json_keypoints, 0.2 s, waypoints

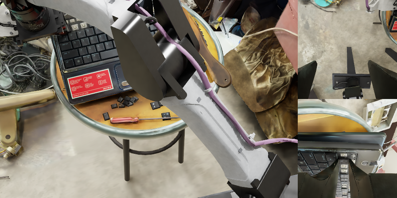R 430 62 100, 38 -2 -92, 92 5 38, 15. L 277 280 317, 47 2 -88, 3 -100 0, 87. Camera -120 4 713, 48 -12 -87, -23 -97 0
{"right": {"points": [384.2, 63.8, 210.5, 413.6, 60.8, 92.9, 446.2, 62.7, 106.3]}, "left": {"points": [219.8, 278.0, 422.8, 278.4, 226.5, 317.1, 275.1, 333.5, 317.3]}}

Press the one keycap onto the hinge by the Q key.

{"right": {"points": [385.1, 63.5, 208.4, 407.1, 59.5, 87.8, 454.5, 62.2, 107.2]}, "left": {"points": [219.7, 277.9, 423.0, 278.4, 226.4, 317.3, 275.1, 333.3, 317.5]}}
